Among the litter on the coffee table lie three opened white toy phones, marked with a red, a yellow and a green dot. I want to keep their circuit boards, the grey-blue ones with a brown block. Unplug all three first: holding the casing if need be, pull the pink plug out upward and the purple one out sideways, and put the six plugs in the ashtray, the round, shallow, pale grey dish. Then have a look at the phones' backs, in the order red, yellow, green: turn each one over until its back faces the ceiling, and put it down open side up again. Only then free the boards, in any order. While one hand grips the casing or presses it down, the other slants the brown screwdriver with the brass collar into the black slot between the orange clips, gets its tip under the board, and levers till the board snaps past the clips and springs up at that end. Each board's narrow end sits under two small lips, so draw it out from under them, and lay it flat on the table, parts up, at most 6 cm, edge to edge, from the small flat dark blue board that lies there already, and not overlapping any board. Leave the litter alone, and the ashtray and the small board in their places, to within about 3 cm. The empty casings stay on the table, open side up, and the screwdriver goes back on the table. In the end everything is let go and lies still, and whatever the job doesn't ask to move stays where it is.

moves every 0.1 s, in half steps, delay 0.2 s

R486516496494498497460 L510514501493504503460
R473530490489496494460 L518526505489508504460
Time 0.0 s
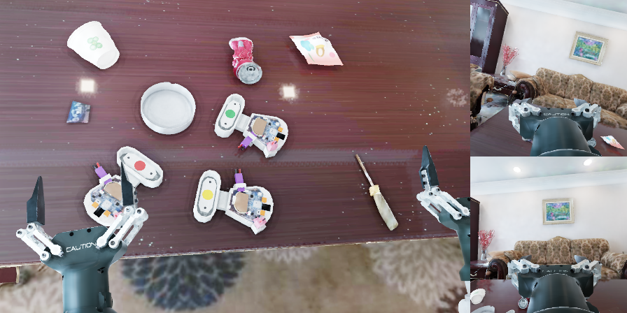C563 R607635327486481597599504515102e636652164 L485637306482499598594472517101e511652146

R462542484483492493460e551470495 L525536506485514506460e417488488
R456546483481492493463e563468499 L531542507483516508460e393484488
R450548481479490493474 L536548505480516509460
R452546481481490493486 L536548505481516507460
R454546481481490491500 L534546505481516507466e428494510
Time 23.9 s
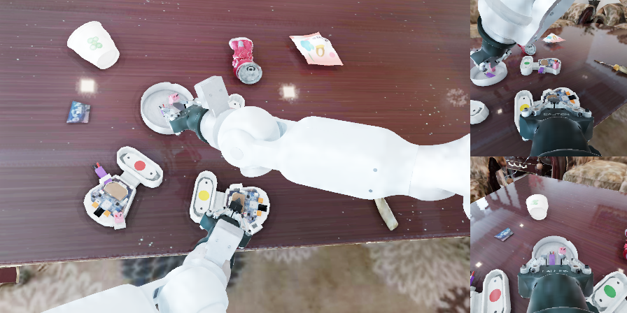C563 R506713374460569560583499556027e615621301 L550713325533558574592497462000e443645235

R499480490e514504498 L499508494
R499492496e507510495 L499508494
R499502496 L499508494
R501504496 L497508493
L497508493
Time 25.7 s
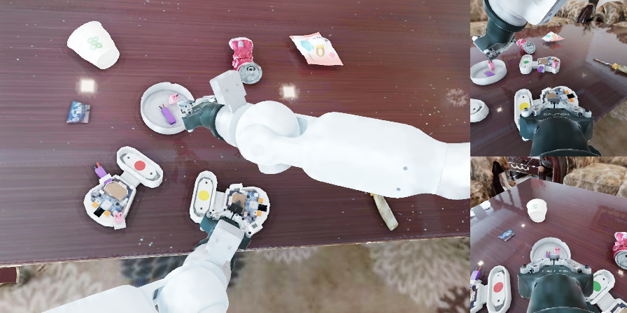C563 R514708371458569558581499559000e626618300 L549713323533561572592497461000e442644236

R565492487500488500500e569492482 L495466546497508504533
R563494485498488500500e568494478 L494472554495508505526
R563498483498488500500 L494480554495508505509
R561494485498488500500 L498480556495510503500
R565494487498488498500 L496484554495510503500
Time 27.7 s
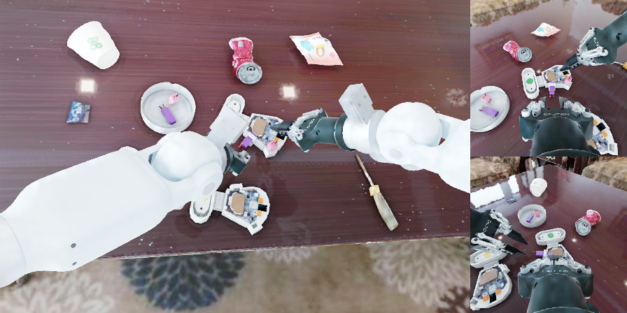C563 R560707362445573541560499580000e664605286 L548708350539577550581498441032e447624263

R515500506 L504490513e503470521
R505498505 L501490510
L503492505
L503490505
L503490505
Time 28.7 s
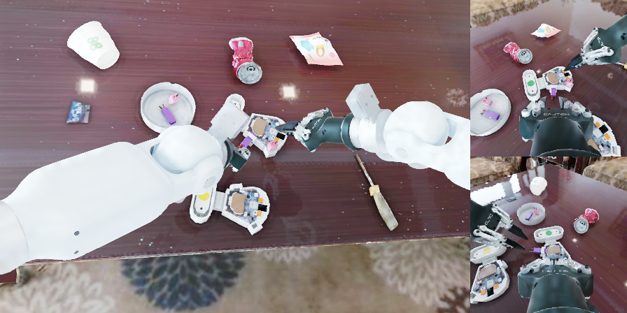C563 R563707362445573541559499581000e664605286 L548707352539577550580498440032e448621266

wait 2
R489510506 L505508507
R476522513 L512518514
R467532517 L518528517
R469534522 L520536515e528500526
R484530516 L514532512e525494526
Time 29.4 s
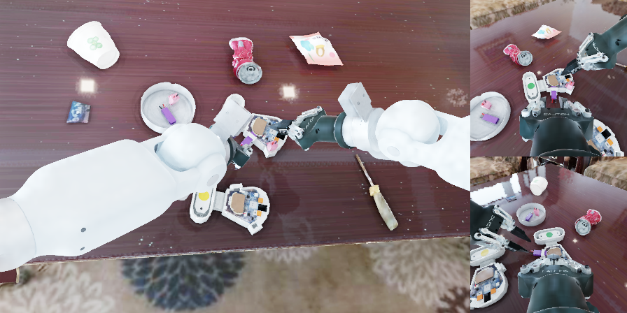C563 R559710364444573540558499581000e662606287 L550708354539577551580499440032e449621268

R497528506 L508524511
R508528497 L505518509
R509526493 L505516505
R507516493 L504514499
R507514493 L503512496e507490509
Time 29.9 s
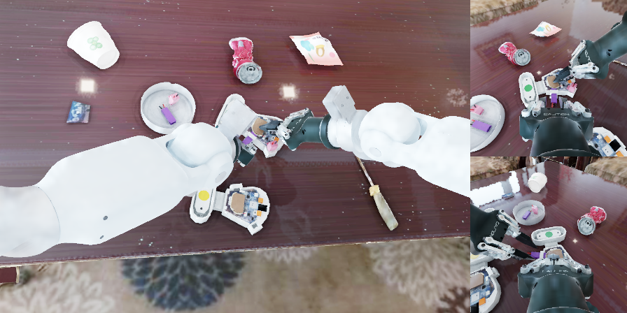C563 R556716366444572541558499581000e657610290 L553714358539577551580499440032e454622272

R507514493 L503508496498502500467e505488509
R507514493 L500504498498502500467
R507514493 L500502500500500500478
R507514493 L500502500500500500487
R505512493 L500502500500500500487
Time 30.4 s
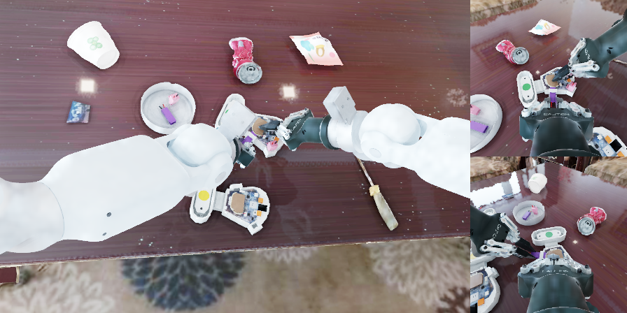C563 R556716367444572541558499581000e657611290 L554715357540577550580498440013e455621273

R505512493 L500502500500500500487
R507512493 L500500500
R507512493 L500496500
R505512493 L495496493
R505512493 L492498489
R507512493 L485498482
R507512493 L481498477e479484489
R507512493 L478498471e476482486
R507512493 L476498468
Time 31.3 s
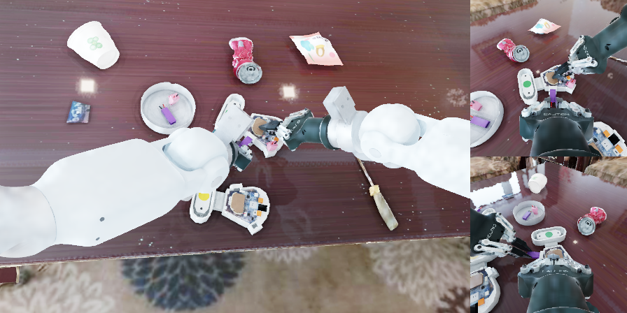C563 R556716366444572541558499581000e657611290 L552715355540577550580498440013e453620271

R507512493 L484486473
R507512493 L492474485
R507512493 L499476494
R507512493 L500480498
R507512493 L500480500
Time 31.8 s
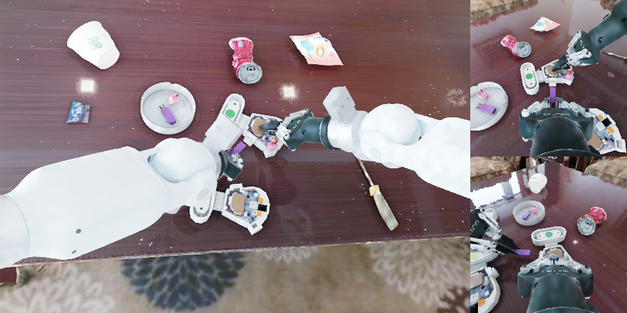C563 R556716366444572541558499581000e657611290 L547712349539577550580498440013e448616268

R505512493 L500478502
R507512493 L500478500
R507512493 L500480500
R507512493 L502480500e497478506
R507512493 L502484500e499478508
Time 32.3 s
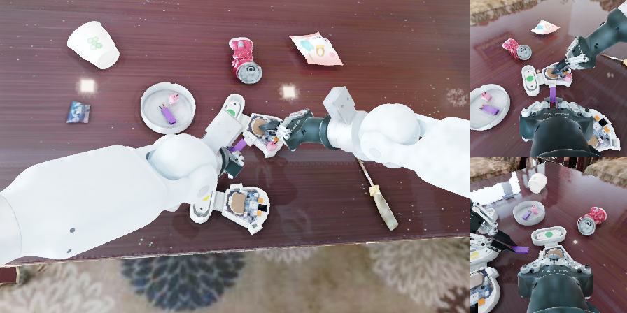C563 R556716366444572541558499581000e657611290 L547709349539577550580498440013e446615268

R507512493 L500492498
R507512493 L503498496
R507512493
R507512493
R507512493
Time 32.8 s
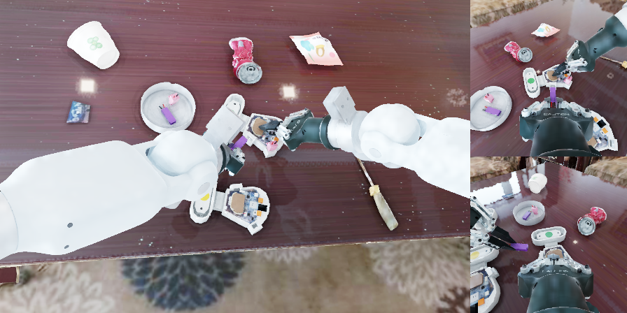C563 R556716366444572541558499581000e657611290 L547706349540577550580498440013e446612268

R507512493
R505512493
R507512493
R507512493
R505512493
R507512493
R507512493
R507512493
R507512493 L484502510
R507512493 L467502521
R507512493 L446500537502496498490
R507512493 L439498542504494499490
R507512493 L437498541
R507512493 L437496541502496498490
R507512493 L435494543
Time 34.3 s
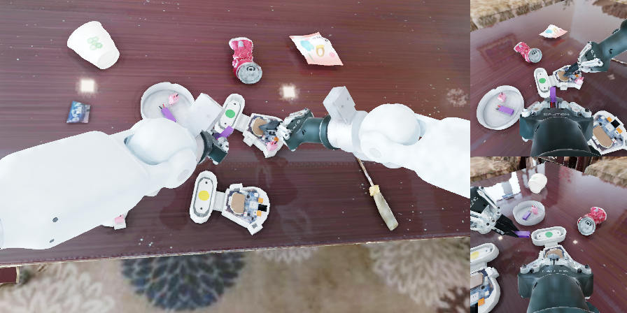C563 R556716366444572541558499581000e657611290 L537706356540576551580498441013e443610266

R507512493 L435496541502496498490
R505512493 L437492543504496499490
R507512493 L435496541
R507512493 L437498541504496501490
R507512493 L437498543504494499490e495510491
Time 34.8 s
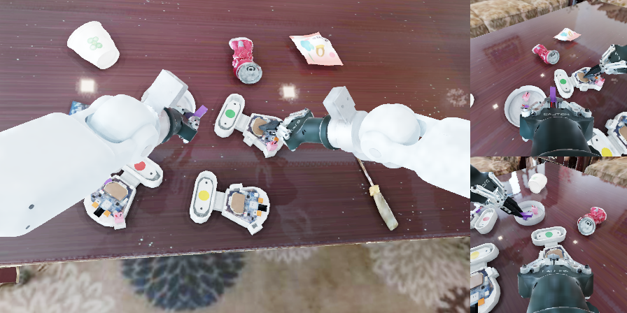C563 R556716366444572541558499581000e657611290 L524705365541574554582497442013e441608264

R507512493 L437506541e499514494
R507512493 L437510543
R507512493 L445522543502496498490
R507512493 L458532536
R507512493 L475528519502496500490
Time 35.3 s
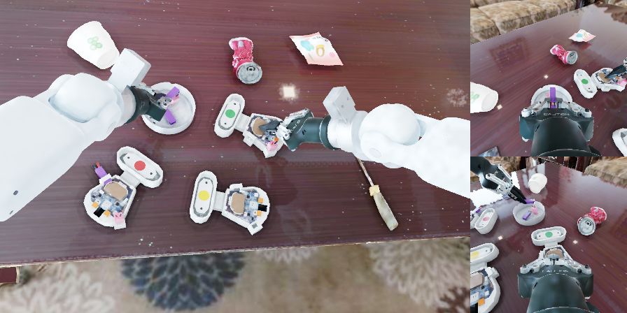C563 R556716366444572541558499581000e657611290 L510705375540572556583497444013e441610264

R507512493 L488522512
R507512493 L499526508
R507512493 L499520504500500500514
R507512493 L498508502500500500514
R507512493 L498502500500500500512
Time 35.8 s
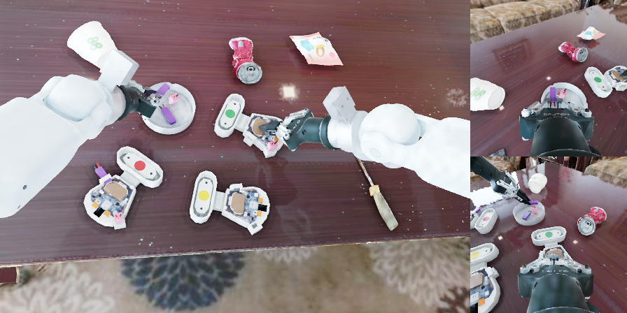C563 R556716366444572541558499581000e657611290 L506712380539571558584498446014e444613266

R507512493
R505512493
R507512493
R507512493
R507512493 L499484496
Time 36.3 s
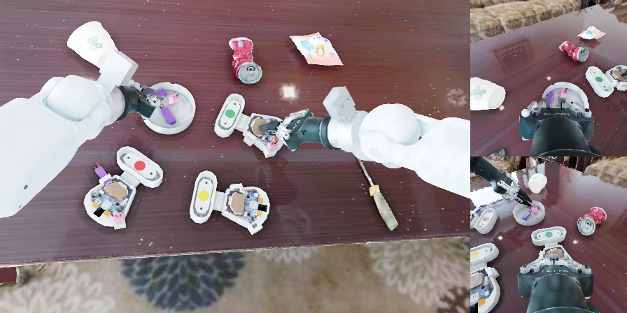C563 R556716366444572541558499581000e657611290 L506712380539571558584498446026e444613266

R507512493 L495466491
R505512493 L493456493
R507512493 L497458495
R507512493 L500476498e490500488
R507512493 L500488502e495506491
R507512493
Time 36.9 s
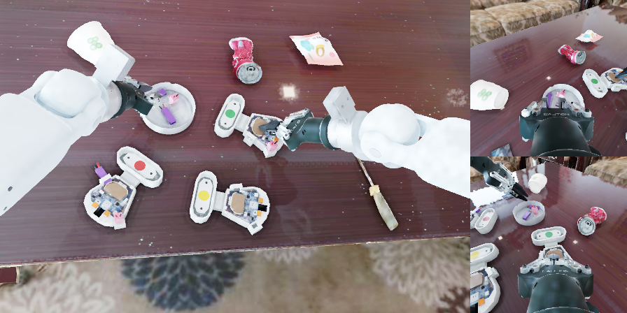C563 R556716366444572541558499581000e657611290 L504705378539572558584498446026e441610264

R507512493
R507512493
R505512493
R507512493
R507512493
R507512493
R507512493
R507512493
R507512493
R507512493
R507496491 L521502493500502500473
R510480487 L540502486500506500473
R512462484500510498500 L560502478498508500483
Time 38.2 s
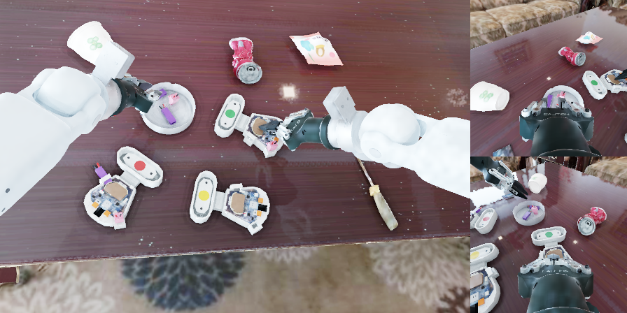C563 R556716366444572541558499581000e658610289 L505704378539571558584498446017e441611263

R507446483502520502500 L568502476498508502500
R500448470501526504535 L574500475498510502500
R501456466503528505535 L574498475498510502500
R500468456501528504528 L568498478498508502500e511512508
R503476452501528504510 L570500476498508502500e513516508
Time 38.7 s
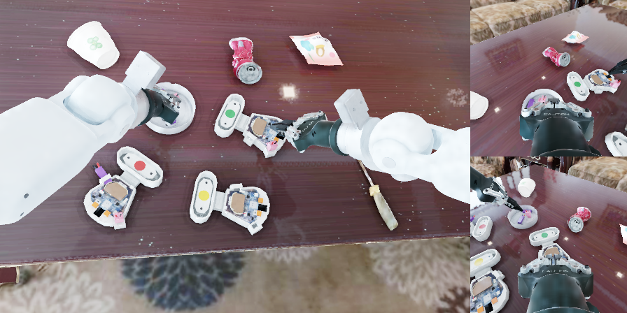C563 R561707362454572552573498568025e665609284 L520704372542573554580498440000e443612265

R503482452501528504500e520530471 L572500478500508500500
R505490454501526504500e514534476 L570502480500510500500
R499494467499516504500 L544504486500506500500
R500500476500512502500 L536506491500504502500
R505500482502516502500 L534508491498504502500
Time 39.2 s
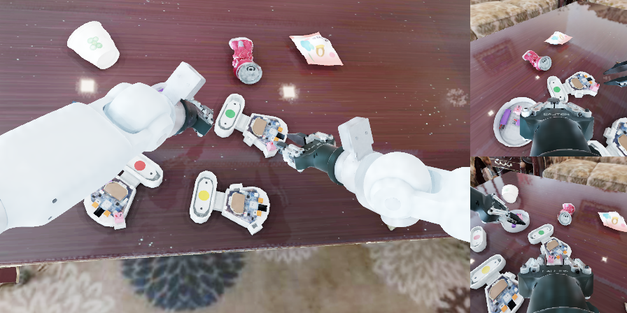C563 R563705353466571562587499549035e669613279 L536704367545573550576498435000e446614268

R500504476502514502500 L538506491
R497502481502510502500 L527508494500504500500
R496500487500506502500 L521508495
R497500492500506502500 L517506494
R497500493502506502500 L515508496498502502500e510490514
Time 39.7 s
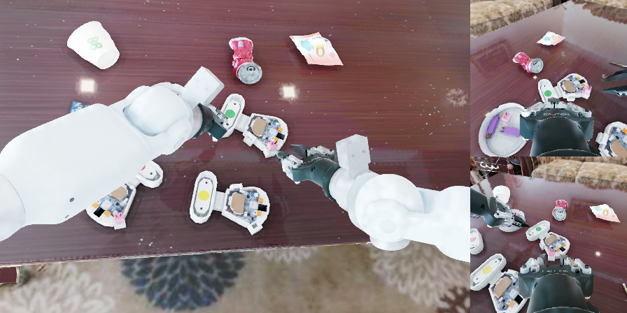C563 R565706350473570566592498539035e669617278 L542705365547574549574498433000e449615270

R497502493500506502500 L517508496e512488516
R499502494500506502500 L516504500
R499500496502506502500 L514506500
R497502495 L510504499500502500500
R494498497 L504504499
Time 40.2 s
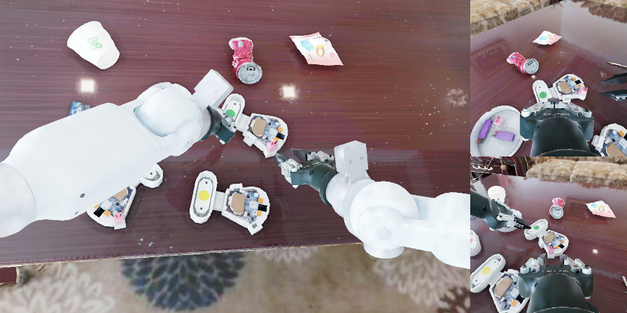C563 R565707349476569568594499534035e668618278 L545706365547575548573498432000e451614272

R496496499 L500504500
R498496500
R498496500
R498496500
hold
hold
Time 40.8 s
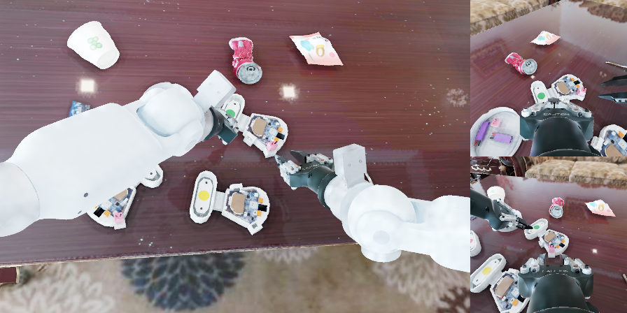C563 R565707348476569569594499534035e667619278 L546707364547575547573497431000e452615273

hold
R496506512 L509510509
R491516521 L517518519
R487526531 L527526524
R489530537 L528530528
R491528533 L519530521
R494524525 L506530511
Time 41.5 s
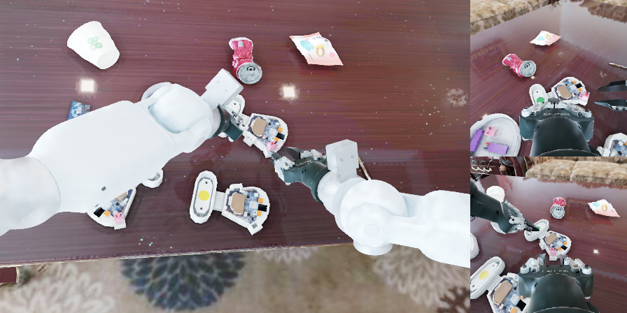C563 R562711353476569569594499534035e664621280 L552711369547575547573498431000e457617276

R498518516 L496526501
R498516512 L495522493
R499512508 L497512495
R499508504 L497508495
R500504502498500500465 L494506497
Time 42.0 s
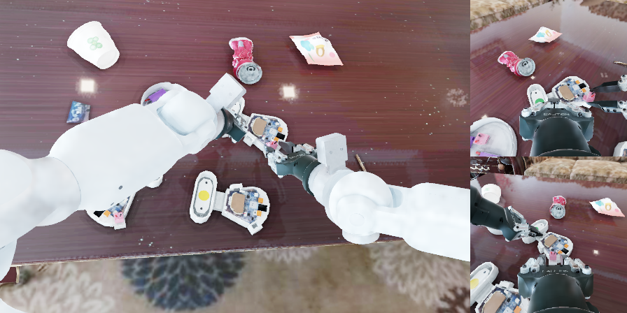C563 R561714357476569569594499533035e661623282 L552715370547574547573498431000e461620278

R500502500498500500465 L494506497
R500502500500498500476 L496506497
R500500502500500500486 L496506497
R502502502500500500486 L496506497
R502502502500500500486 L496504497
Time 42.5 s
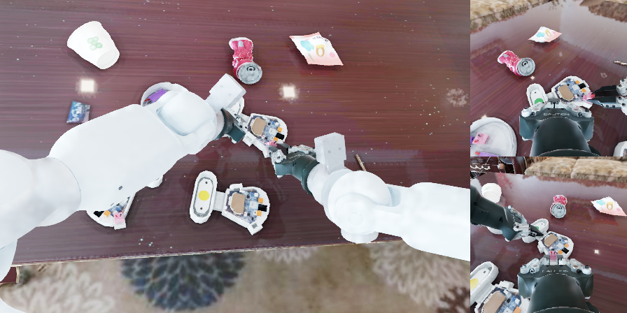C563 R561715357476569568594499534015e661623282 L552716370547574547573498431000e461620278

R502490502 L498504498
R502478500 L498504498
R500468500 L498504498
R500470500 L498504498
R498476500e507502493 L496504497
R496484497e505506493 L496504497
R496488497 L498504498
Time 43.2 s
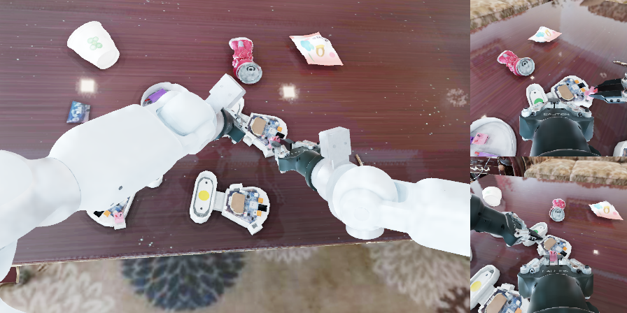C563 R561710358476569569594499534016e662621282 L552716370547574547573497431000e461620278

R499488496 L498502498
R498484498 L498502498
R496482497 L498502498
R496484497 L498502498
R498490498
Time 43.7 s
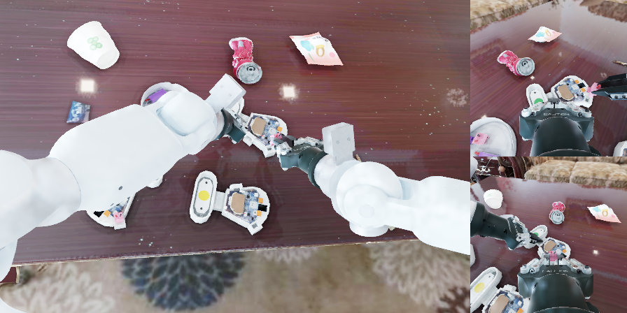C563 R561707358476569568594499533016e663621281 L552716370547574547573498431000e461620278

R498496500
hold
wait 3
R485500504 L493482495
R475502508502496500490 L487462490
R464502513504494501490 L478442485502504500500
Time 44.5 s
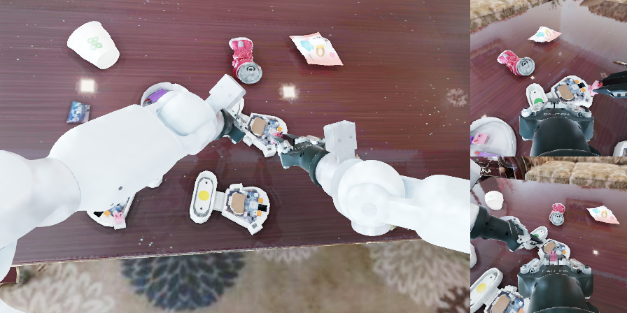C563 R560706358476569568594499534016e662621282 L552716369547575547573497431000e459618277

R463504517504496501490 L481428481504508499500
R457502516502496502490 L474434472502512498535
R457500518504494503490 L471446465500514500535
R457500520504494501490 L462454466502512500528
R457500518504496501490 L465458465502512498510
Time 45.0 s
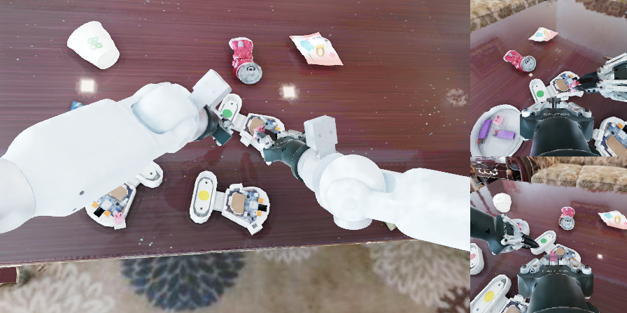C563 R550706361471567569592500538016e656623285 L541706361547577542568498427025e449611271

R457500518504494503490e471520508 L463464460502514498500
R459500518504494503490e473522506 L463466462502514500500
R461502517504496501490 L461470462502512500500
R455500516504496501490 L461472462502512498500
R455500518502494502490 L459476462502514498500
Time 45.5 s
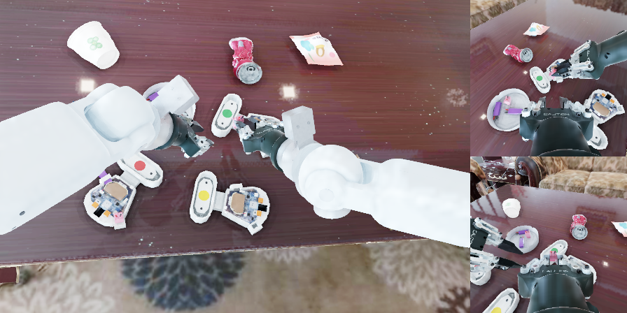C563 R540705365467564570591500542016e650626288 L529702350550579537561498421034e439604263

R457500518504494503490 L459478464502514500500
R461498521504496501490 L459480464502512500500
R457500518504496501490 L459480462502512498500
R457502520504494501490 L457484461502512498500
R459504518504494503490e467518503 L457484463502514500500
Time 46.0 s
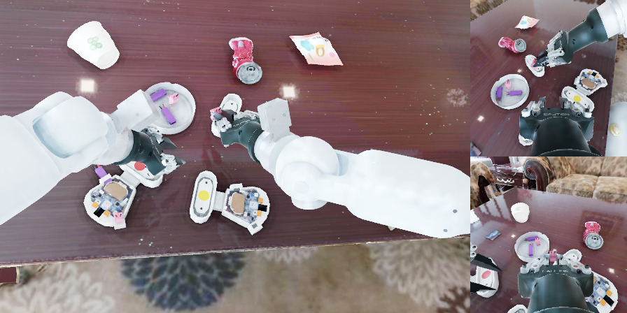C563 R528705368463562569588500547016e641628291 L516701337552580530553498415034e431599252

R461504521504496503490e467520501 L459486464502514500500
R459510516502496500490 L459486464504512501500e480498455
R457512516504496501490 L457490461502512500500e481500453
R461514519504496501490 L461490464502514498500
R465520519504496501490 L460490468504514499500
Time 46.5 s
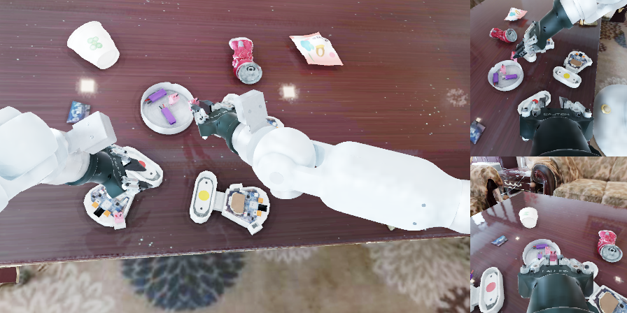C563 R517706372459559569586500551016e632631293 L502702324553581524543498410034e426597241

R467524519504494503490 L455494465502512500500
R475530517 L455496463502512502500
R486534514502498500490 L458496470502512500500
R493522507 L476492484502508498500
R502526500 L481492493504506501500
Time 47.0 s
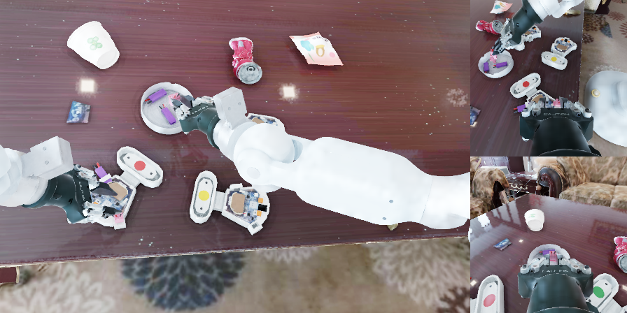C563 R508709377454556569583500555016e624633294 L489703312554582517533497406034e423596231

R500520502500498498490 L483492489504508501500
R500516502e495514491 L491490495
R504514499500500498514e501514492 L501486506
R507514497498502500513 L506484513
R505514495498500500510 L506486511
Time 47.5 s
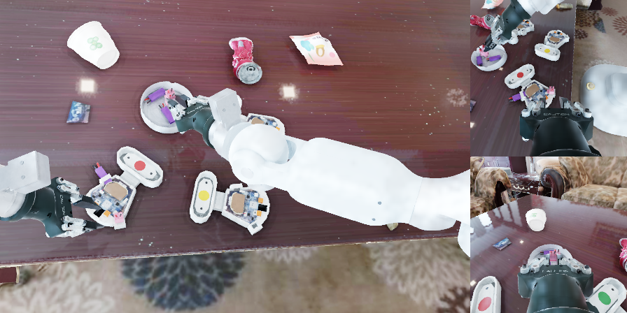C563 R506712378453555569583499556016e621635294 L483705307554583514530497405034e422595227

R502506498 L506486511
R504504501 L506486511
R502502500 L507490509
L505492507
R503490496 L503496505
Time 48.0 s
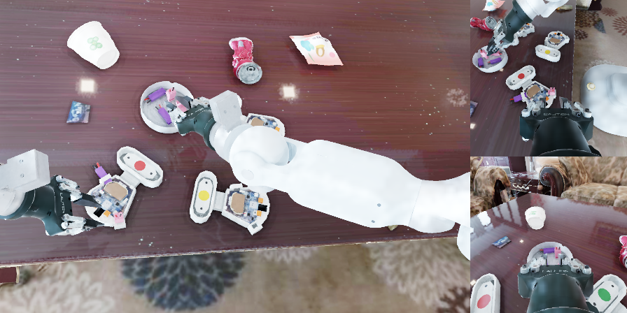C563 R507714378453555569583500556026e622636293 L484704308554583515529498404034e422595227

R505480493 L502498502
R503474492
R497474495
R497478495
R499480496
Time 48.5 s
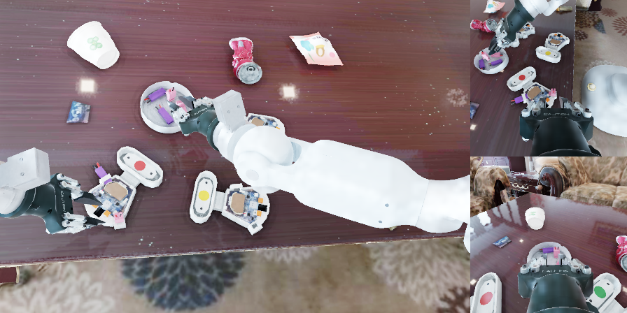C563 R508711377454556569583500556026e624635293 L484703308555582515529498404034e422595227

R501480496
R500478498
R500482498
R496488499
R496494499
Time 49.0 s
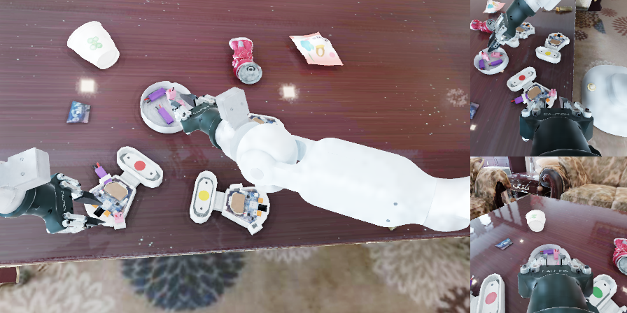C563 R509707376453556569583500556026e626634294 L484703308555582515529498404034e422595227

R498494500
R498496500
R498494500
R498496500
hold
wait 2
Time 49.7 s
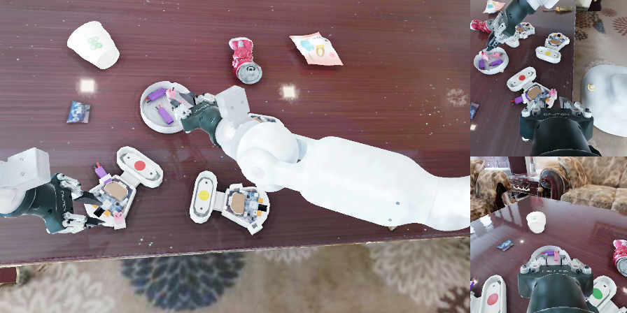C563 R508706375453556569583500556026e626633294 L484703308555582515529498404034e422595227

R497500479500496500474
R494502461500492500474
R490504442500488498483
R490508432500488498500
R489506426498486500500
